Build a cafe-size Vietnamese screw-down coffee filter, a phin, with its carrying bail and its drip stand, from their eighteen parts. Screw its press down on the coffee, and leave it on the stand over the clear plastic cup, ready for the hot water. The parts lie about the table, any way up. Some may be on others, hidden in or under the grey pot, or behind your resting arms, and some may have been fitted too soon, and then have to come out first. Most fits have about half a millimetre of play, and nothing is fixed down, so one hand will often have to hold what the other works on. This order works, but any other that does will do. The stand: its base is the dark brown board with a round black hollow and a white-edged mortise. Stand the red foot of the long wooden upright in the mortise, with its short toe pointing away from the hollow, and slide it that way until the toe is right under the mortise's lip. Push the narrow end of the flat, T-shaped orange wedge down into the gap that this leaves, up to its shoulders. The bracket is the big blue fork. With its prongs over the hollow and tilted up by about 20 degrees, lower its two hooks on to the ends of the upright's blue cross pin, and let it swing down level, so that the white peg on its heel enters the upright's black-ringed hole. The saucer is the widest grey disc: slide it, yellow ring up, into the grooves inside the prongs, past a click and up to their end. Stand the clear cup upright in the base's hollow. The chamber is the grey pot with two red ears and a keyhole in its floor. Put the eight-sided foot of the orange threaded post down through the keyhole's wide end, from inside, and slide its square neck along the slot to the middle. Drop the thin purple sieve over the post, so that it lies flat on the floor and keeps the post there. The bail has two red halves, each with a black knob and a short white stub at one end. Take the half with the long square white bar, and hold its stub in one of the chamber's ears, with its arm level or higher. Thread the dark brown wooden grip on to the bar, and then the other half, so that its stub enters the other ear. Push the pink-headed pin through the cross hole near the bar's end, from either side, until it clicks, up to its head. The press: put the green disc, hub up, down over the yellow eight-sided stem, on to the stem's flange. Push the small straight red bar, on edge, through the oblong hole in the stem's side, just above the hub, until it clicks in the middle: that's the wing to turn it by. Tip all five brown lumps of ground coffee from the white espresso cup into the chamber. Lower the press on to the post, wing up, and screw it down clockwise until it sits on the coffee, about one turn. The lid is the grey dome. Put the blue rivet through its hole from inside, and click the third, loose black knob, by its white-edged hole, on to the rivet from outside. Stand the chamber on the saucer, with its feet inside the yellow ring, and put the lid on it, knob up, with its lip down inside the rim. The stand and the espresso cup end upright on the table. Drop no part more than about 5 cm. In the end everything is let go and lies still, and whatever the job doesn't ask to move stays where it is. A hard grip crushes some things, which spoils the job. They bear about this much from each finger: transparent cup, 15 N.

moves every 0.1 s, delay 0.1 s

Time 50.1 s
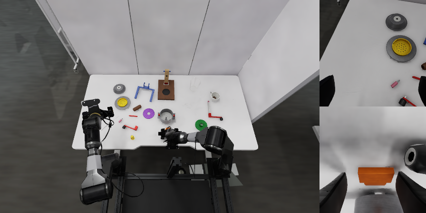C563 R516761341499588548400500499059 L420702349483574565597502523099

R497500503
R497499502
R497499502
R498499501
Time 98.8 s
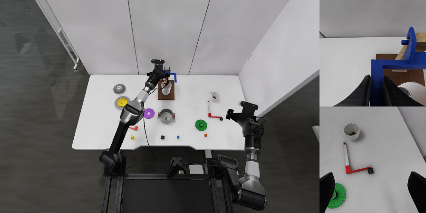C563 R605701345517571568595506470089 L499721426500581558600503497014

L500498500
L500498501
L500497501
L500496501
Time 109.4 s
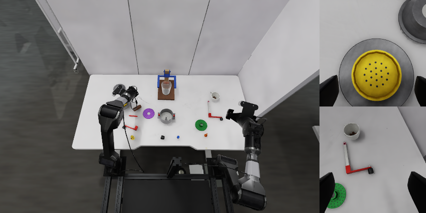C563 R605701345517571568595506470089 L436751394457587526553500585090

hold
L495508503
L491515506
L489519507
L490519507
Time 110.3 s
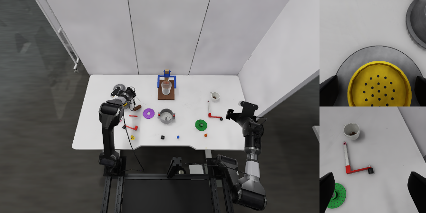C563 R605701345517571568595506470089 L431758396457587526552501585090

L500500500500500500460
L500500500500500500460
L500499500500500500460
L500499500500500500460
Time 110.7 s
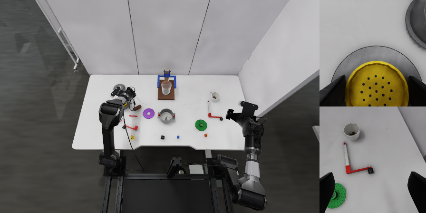C563 R605701345517571568595506470089 L431758396457587526552500585072

L500500500500500500460
L500500500500500500460
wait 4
R506496516502499495500
R513491532503497489500
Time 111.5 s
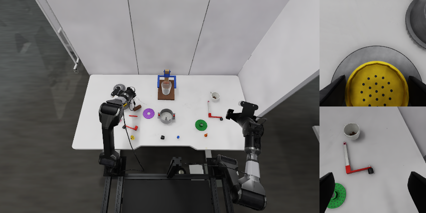C563 R605701345517571568595505470089 L431758396457587526552500585072

R516486545506495485500
R516484552507494483500
R509485562508491482500
R503485570509488480500
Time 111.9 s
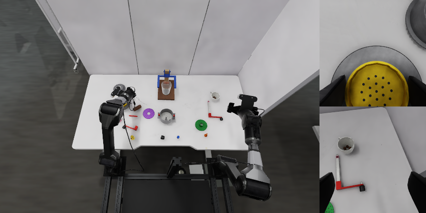C563 R610698360524565572597491476089 L431758396457587526552500585072

R491488577511483480500 L500487499
R482493580511480481500 L500474499
R469496577511477483500 L506453501503503499490
R460500574511475485500 L512435504506506498490
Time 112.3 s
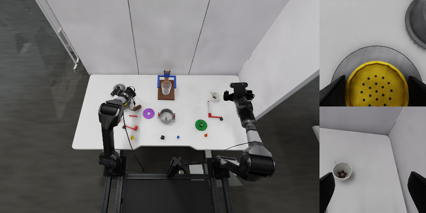C563 R607698385521554581596472494089 L432754396458587526553501585072

R450507566510473487500 L526426509509514496490
R443511561509472489500 L539425512511521495490
R437517552507472491500 L557438513508530496490
R433521545506471493500 L569450514505537498490
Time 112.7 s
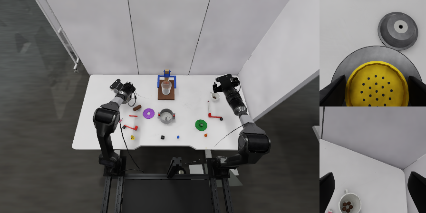C563 R591704405502546589590461518089 L441733398468586540568491573072

R430526536505470494500 L578462512503543500490
R427530529504470496500 L582467510503545501490
R425534519502470497500 L585469508505546501490
R425537513501470499500 L587469506506546501490
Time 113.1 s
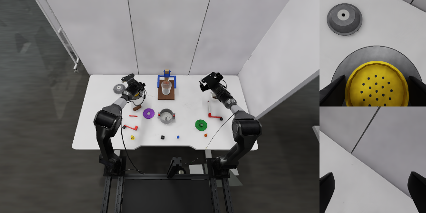C563 R570715416477544587577455544089 L465725400489586549593492535072

R426539504499470500500 L587470501508546502490
R427542498498470500500 L588472498508546503490
R429544489497470501500 L588480493509545504490
R432545484496471501500 L587486490509545504490
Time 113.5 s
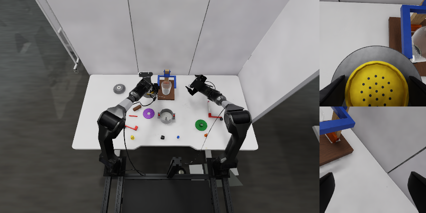C563 R548730416451547573559456568089 L492719398512584553599495485072

R438544478495473502500 L573505490505537505490
R443542475494474502500 L559521493501530505490
R453536475495478502500 L540524503499519504490
R462531477495481502500 L526519513499512502490
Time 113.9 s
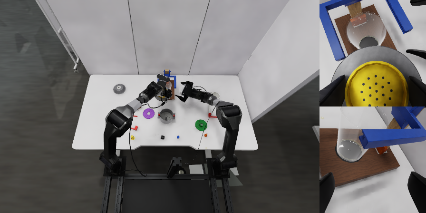C563 R530745409432550554538462584089 L510728394523586545587502451072

R475524485497488502500 L516504520501506500490
R485520492499493502500 L510493521502503498490
R492512497500497501500 L505489515503502498490
R495504499 L503488509502501498490
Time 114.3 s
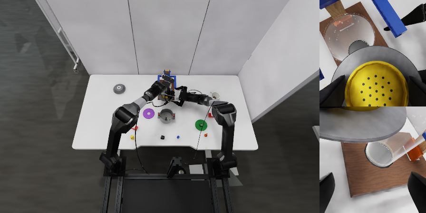C563 R525753405427551545530465589089 L514731399525587544584503446072

R495498500 L503489504
R495497500 L505490502
R495497500 L505490502502501497490
R495497500 L505490502502501497490
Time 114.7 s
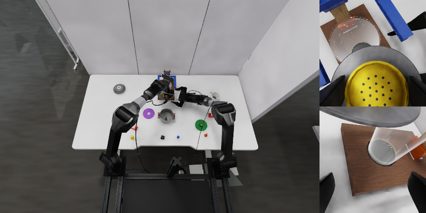C563 R525754405427551545530465589089 L513731400524587544584503447072

R496497500 L505491502
R497499500 L503491502
R499500500 L502493502
L501495501
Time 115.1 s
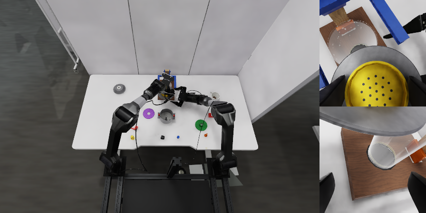C563 R524753405426550545530465589089 L514730400526586544584502446072

L501496501
L501496501
L501497501
hold
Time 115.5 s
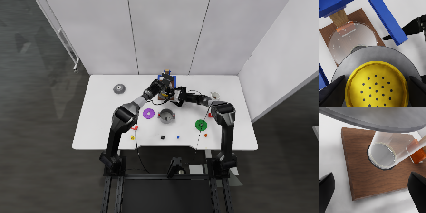C563 R524753405426550545530465589089 L514729400526586544584502446072

hold
R500500500500500500495
R500502500500500500495
R500503500500500500495
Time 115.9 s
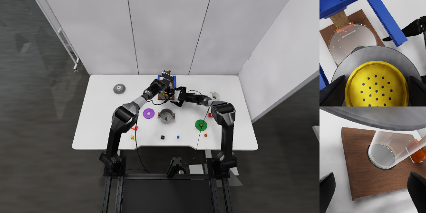C563 R524753405426550545530465589085 L514729401526586545584502446072

R500503500500500500495
R500502500500500500495
R500500500500500500495
R500500500500500500495
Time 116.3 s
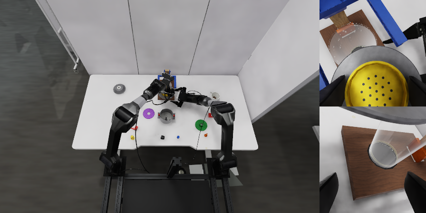C563 R524754405426550545530465589079 L514729401526586545584502446072

R500500500500500500495
R500500500500500500495
R500500500500500500495
R500500500500500500495
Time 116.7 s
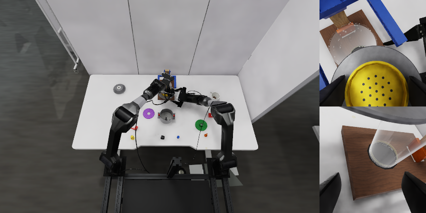C563 R524754405426550545530465589072 L514729401526586545584502446072

R500500500500500500495
R500500500500500500495
R500500500500500500495
R500500500500500500495
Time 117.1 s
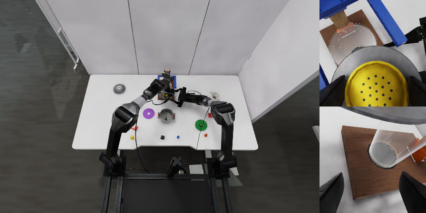C563 R524754405426550545530465589065 L514729401526586545584502446072

R500500500500500500495
R500500500500500500495
R500500500500500500495
R500500500500500500495
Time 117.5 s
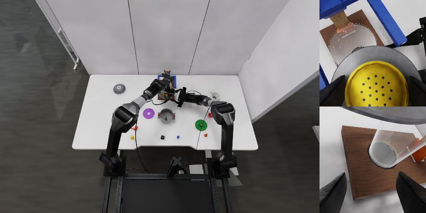C563 R524754405426550545530465589058 L514729401526586545584502446072

R500500500500500500495
R500500500500500500495
R500500500500500500495
R500500500500500500495
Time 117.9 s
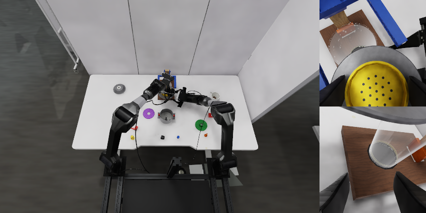C563 R524754405426550545530465589051 L514729401526586545584502446072

R500500500500500500495
R500500500500500500495
R500500500500500500495
R500500500500500500495
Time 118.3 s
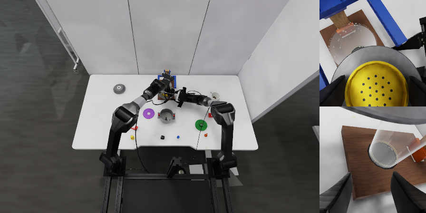C563 R524754405426550545530465589044 L514729401526586545584502446072

R500500500500500500495
R500500500500500500495
R500500500500500500495
R500502500500500500495
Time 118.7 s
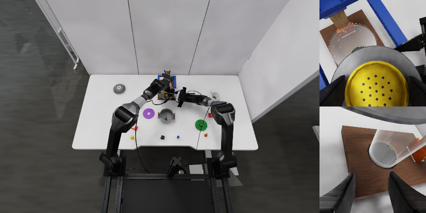C563 R524754405426550545530465589038 L514729401526586545584502446072

R500504500500500500495
R500505500500500500495
R500506500500500500495
R500506500500500500495
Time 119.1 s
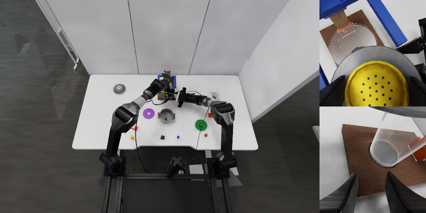C563 R524755405426550545530465589031 L514729401526586545584502446072

R500506500500500500495
R500506501500500500495
R500506501500500500495
R501505500500500499495
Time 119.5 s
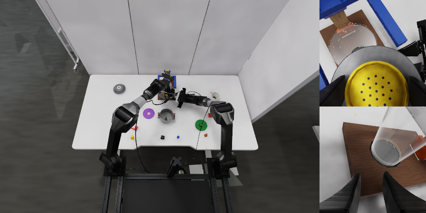C563 R524756405425549545530465589024 L514729401526586545584502446072

R501505500500500499495
R502505500499501499495
R502504500499501499495
R502504500499501499495
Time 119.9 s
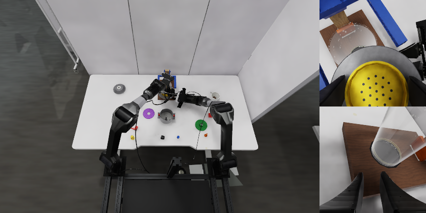C563 R523756405425549545530465589017 L514729401526586545584502446072

R502504500500500499495
R502503500500500499495
R502503500500501499495
R502502500499501499495
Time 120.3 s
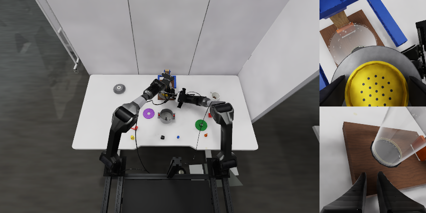C563 R523757405425549545530465589010 L514729401526586545584502446072

R501502500499501499495
R501502499499500500495
hold
hold
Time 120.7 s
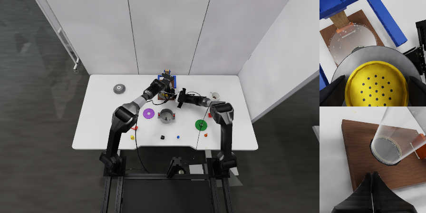C563 R524757406426550545530465588000 L514729401526586545584502446072

hold
L502500501
L504500503500500501490
L503500502
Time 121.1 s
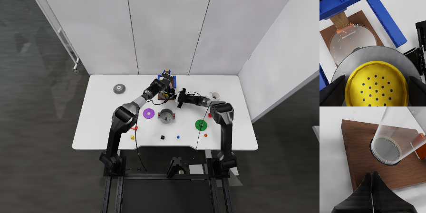C563 R524757406426550545531465589000 L515728401527585546584502446072

L502504500
L499509497497500503490
L499510496497500503490
L498510496497500503490
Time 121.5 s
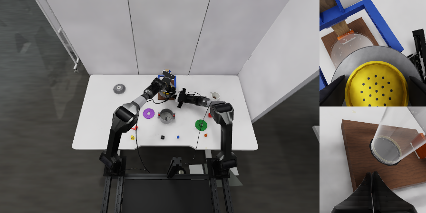C563 R524757406426550545531465589000 L516727402528584546584502446072

L499509497497500502490
L499508497
L499505498
L499504499
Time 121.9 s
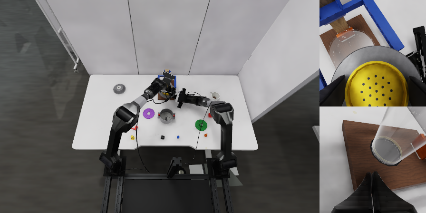C563 R524757405426549545530465589000 L515727402527585545584502446072

L499504499
L499504499
L499504499
L499504499
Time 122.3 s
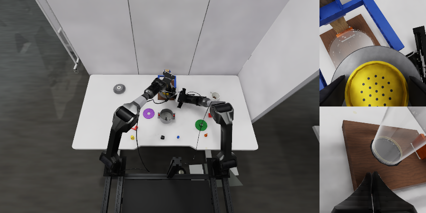C563 R524757405426549545530465589000 L515728402527585545584502446072

L499503499
L499503499
L499503499
L499503499
L499503499
L499503499
L499502499
L499502499
L499502499
L499502499
L499502499
L499502499
L498503498
L496504497500500501490
L496504497
L497503497
L500496502
L503486506504500498490
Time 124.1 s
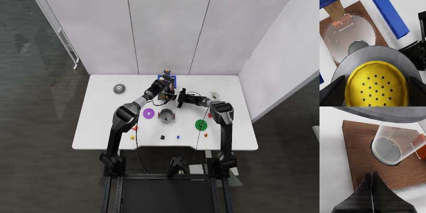C563 R524757405426549545530465589000 L514732399524588542584503446072

L503486506504500498490
L503486505504500498490
L503487505504500498490
L503488505504500498490
L503489504503500498490
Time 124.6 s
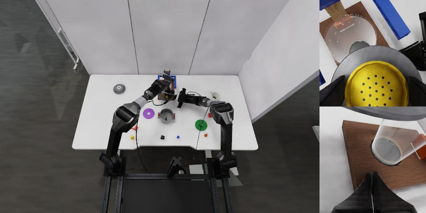C563 R524757405426549545530465589000 L513732400524587542584504446072

L503490503503500498490
L503492502
L502495501
L502498501
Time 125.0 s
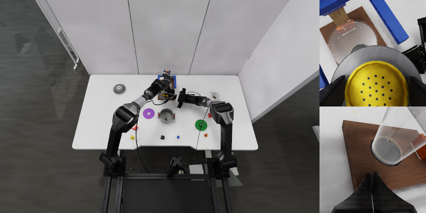C563 R524757405426549545530465589000 L514730400525586544584504446072

hold
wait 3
L499501502
L499500505
L499500504
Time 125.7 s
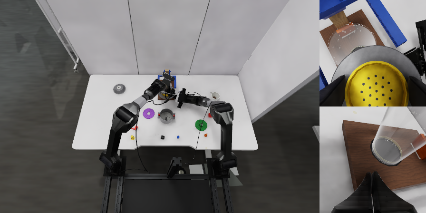C563 R524757405426549545530465589000 L515729401526585545584503446072

L498502503
L497506501
L497507501
L497507501
L497506501
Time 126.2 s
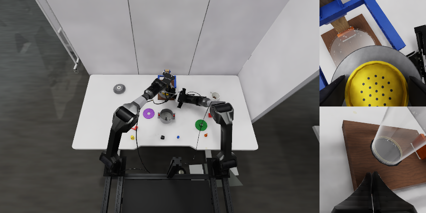C563 R524757405426549545530465589000 L515728402526585546584503446072

L497504500
L498502499
hold
hold
